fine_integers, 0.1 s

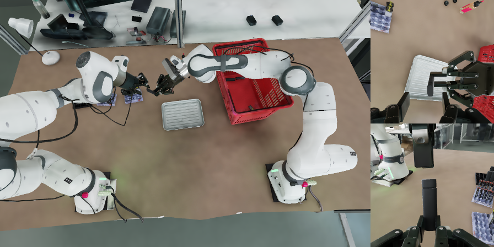R 434 155 228, -35 80 -50, 92 40 0, 20. L 406 207 302, 20 -43 -88, 35 -81 48, 52. Camera -175 15 1166, 41 -1 -91, -5 -100 -1
43354,15480,22752,-11885,-18128,-6906,2044,40619,20722,30239,25950,5419,1552,5222

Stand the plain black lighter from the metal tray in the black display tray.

43354,15479,22751,-11887,-18128,-6905,9,41372,18757,28000,25757,5350,1416,5189
